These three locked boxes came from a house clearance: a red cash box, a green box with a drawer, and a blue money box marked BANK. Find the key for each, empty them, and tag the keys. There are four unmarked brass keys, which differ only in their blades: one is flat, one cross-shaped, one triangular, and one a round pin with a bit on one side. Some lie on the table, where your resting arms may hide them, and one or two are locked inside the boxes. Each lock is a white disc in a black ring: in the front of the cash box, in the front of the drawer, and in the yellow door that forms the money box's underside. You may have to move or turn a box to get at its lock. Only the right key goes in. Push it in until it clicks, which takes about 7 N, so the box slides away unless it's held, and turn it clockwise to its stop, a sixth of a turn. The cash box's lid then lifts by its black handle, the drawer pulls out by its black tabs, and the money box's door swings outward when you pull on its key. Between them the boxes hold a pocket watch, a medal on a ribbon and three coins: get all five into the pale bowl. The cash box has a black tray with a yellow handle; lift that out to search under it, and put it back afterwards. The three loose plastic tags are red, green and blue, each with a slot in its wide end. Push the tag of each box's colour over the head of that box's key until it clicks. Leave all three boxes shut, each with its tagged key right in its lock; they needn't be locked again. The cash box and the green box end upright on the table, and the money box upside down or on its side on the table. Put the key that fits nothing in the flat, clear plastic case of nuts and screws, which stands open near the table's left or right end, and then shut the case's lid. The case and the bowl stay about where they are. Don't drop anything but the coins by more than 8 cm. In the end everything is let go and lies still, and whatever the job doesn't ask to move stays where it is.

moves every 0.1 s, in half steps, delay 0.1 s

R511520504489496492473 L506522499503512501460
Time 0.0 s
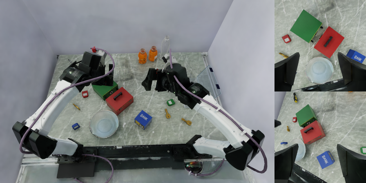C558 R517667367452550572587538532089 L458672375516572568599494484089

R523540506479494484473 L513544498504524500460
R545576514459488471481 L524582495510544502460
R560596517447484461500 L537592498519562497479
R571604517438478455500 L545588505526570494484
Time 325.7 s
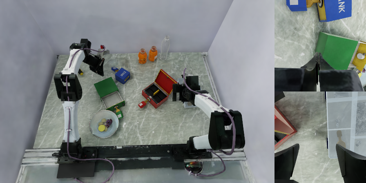C558 R567718379494580560600504505084 L446716416556582515566467433000

R493332521493478526500
R491354522484466539500
R482378522475454548500
R471422523467442559460
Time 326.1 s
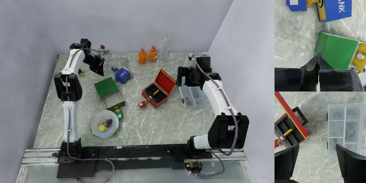C558 R568692389478577560598518512084 L446716416556582515566467433000

R460446524466436566460
R453486523469432573460
R452512519473432576478
R455540513479440571482
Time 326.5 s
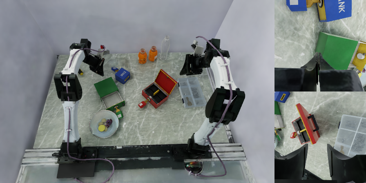C558 R565691399444574536583548529032 L446716416556582515566467433000

R462552510487448564493
R468546502495460554500
R476530505502470546500
R485508505507480537500
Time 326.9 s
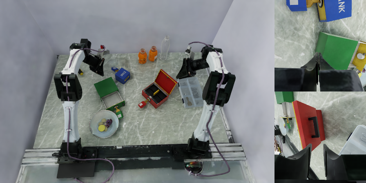C558 R561707402422562513562570536024 L446716416556582515566467433000

R490494507508486530500
R495478503509492522500
R498468501509496518500
R499462498508498516500
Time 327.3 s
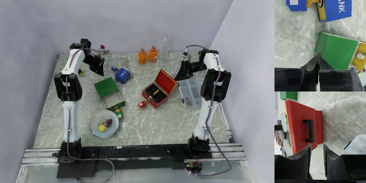C558 R560711403418556510555573541024 L446716416556582515566467433000

R499460498507500514500
R500462500504500513500
R500464500504500513500
R500466500505500511500
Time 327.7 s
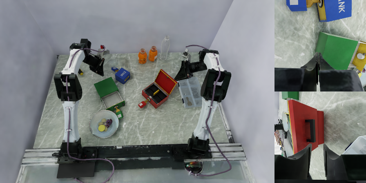C558 R560709404416554510553574542024 L446716416556582515566467433000

R498480496502500508500
R497490495
R496494497
hold
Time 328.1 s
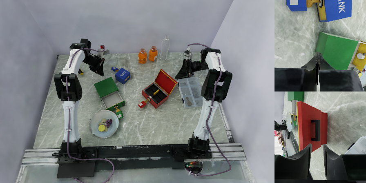C558 R560706403414550511550576542024 L446716416556582515566467433000

hold
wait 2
R485510505
R468520507
R451532509
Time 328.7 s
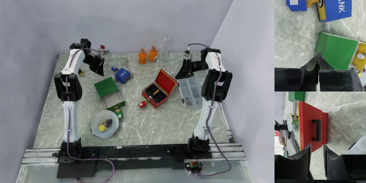C558 R560706404414550511550575543024 L446716416556582515566467433000

R436538507
R436530507
R448516512
R471504510506504499500
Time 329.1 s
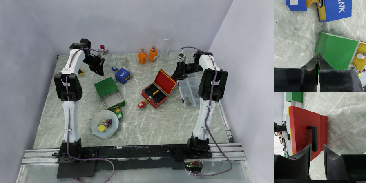C558 R552713404414549509548577541024 L446716416556582515566467433000

R483504506505502497500
R482494495513500485494
R479486488520498472494
R465476475529494450495
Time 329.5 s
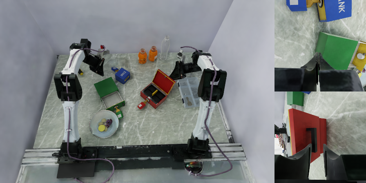C558 R550712405414550512550575543019 L446716416556582515566467433000

R458470469537490430500
R458474469543492419500
R463480469543494412500
R471498472544502407500
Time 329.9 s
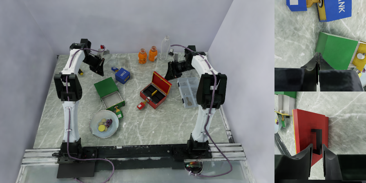C558 R540706397431571515563548561019 L446716416556582515566467433000

R479512479543508405500
R487524482547514405500
R492526488552518407500
R499528494561522412500
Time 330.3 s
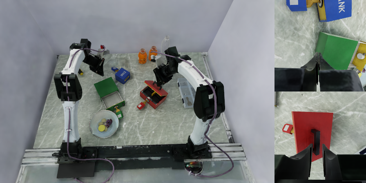C558 R530708388463589525569508572019 L446716416556582515566467433000

R504522503569524419500
R511518513572526429500
R515508522572526438500
R519498531567526451500
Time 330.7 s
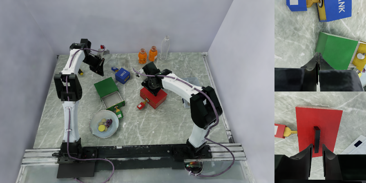C558 R525716382494589545562468572019 L446716416556582515566467433000

R520494532563524460500
R519496529554522469500
R517500525547520473500
R519498524537518480500
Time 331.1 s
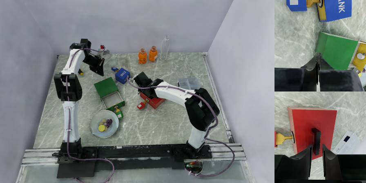C558 R525716383508578561556446562019 L446716416556582515566467433000

R520498522529518486500
R520496519522516491500
R521496516522514494500
R520496514519514493500
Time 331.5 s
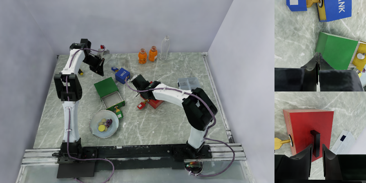C558 R525717384511575565555441559019 L446716416556582515566467433000

R518498514519514493500
R517494512517512494500
R516494510515512495500
R513494509511508495500
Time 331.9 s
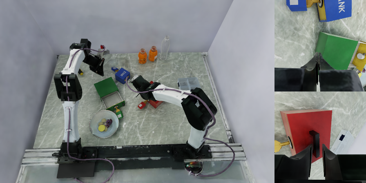C558 R526717385514572568557438554019 L446716416556582515566467433000

R510492506507506496500
R508494503
R504498500
hold
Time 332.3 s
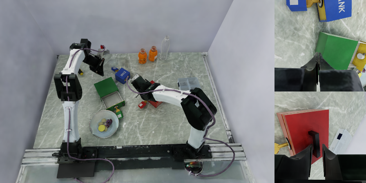C558 R527716386517569570557435550019 L446716416556582515566467433000

hold
hold
R495492485500492496507
R489482474501484493507
R486464458501484493506
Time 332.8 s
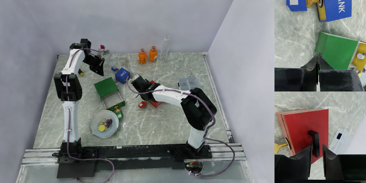C558 R528717386518569571556434550023 L446716416556582515566467433000

R482442449504486498500
R485434452503492501500
R494440456
R503462470
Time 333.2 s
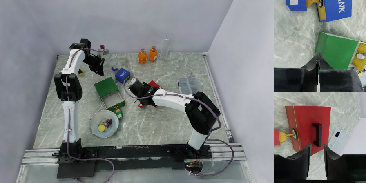C558 R525711378515567573551431552026 L446716416556582515566467433000

R503474483
R498476492
R494474496501500506500
R492474497502498508500
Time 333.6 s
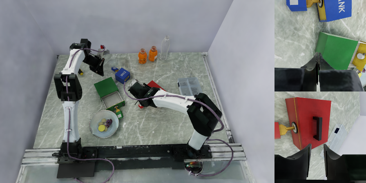C558 R526711376517567572550431553026 L446716416556582515566467433000

R491474500502498508500
R491474500502498508500
R489480501501498506500
R491490500
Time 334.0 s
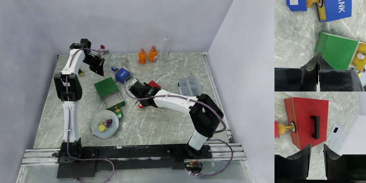C558 R526707377516566573551431551026 L446716416556582515566467433000

R495502498
R496506497
R496506497
R497506499
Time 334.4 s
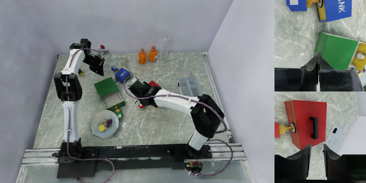C558 R525707376515567573551432552026 L446716416556582515566467433000

R497506499
R498504501
hold
hold
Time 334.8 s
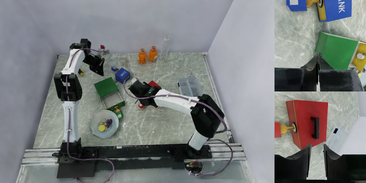C558 R525707376514567572551432553026 L446716416556582515566467433000

R481496494497502508524
R462488490497502517524
R422482478494506532518
R395484467491508545500
